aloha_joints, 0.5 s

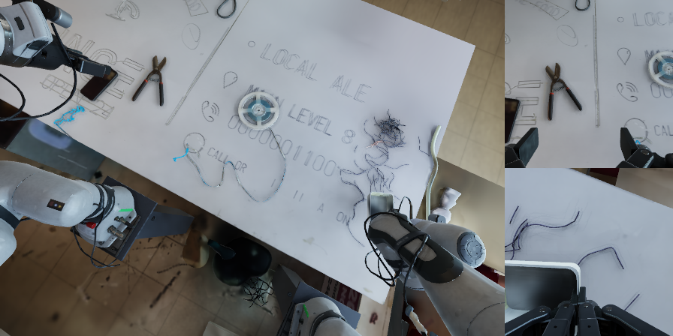R joints -22 -1 16 -164 22 169 40, 377 -476 78, 12 5 -99, -92 -36 -13, 4. L joints 8 -64 4 -163 -1 127 12, 346 476 401, 47 0 -88, -2 -100 -1, 89. Camera 169 -73 943, 21 11 -97, 46 -89 0
[0.138, -1.112, 0.075, -2.839, -0.026, 2.211, 0.206, 1.00, -0.382, -0.022, 0.274, -2.863, 0.392, 2.942, 0.695, 0.04]

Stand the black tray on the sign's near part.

[0.138, -1.112, 0.075, -2.839, -0.026, 2.211, 0.206, 1.00, -0.235, -0.073, 0.362, -2.934, 0.537, 2.972, 0.628, 0.00]
